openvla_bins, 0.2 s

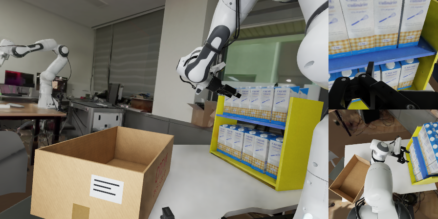R 374 -68 906, 88 45 14, 11 9 -99, 87. Camera 359, 12 -99 -7

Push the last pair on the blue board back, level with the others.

128 128 128 128 128 128 254
